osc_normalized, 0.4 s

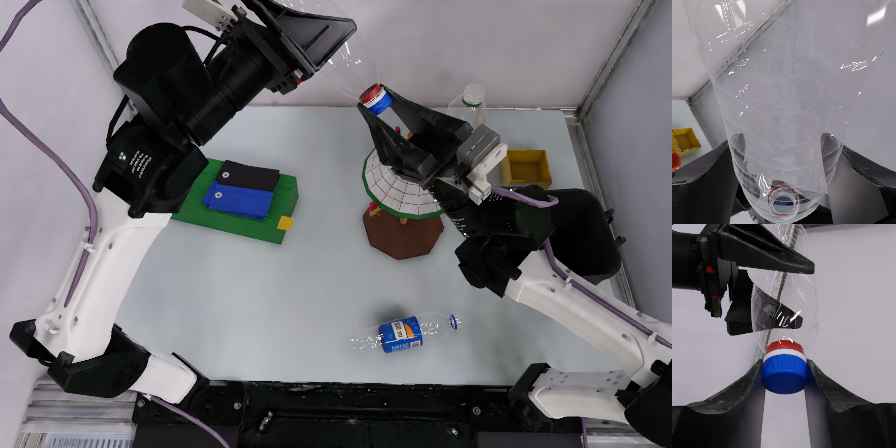R 247 -10 545, 39 63 67, 66 -70 28, 29. L 295 47 610, 75 -64 20, -54 -40 74, 53. Camera -180 27 983, 51 2 -86, 2 -100 -1

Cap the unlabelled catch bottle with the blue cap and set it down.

[0.006, -0.008, 0.002, 0.000, 0.000, 0.000, 1.00, 0.004, -0.001, -0.001, 0.000, 0.005, 0.004, 0.72]
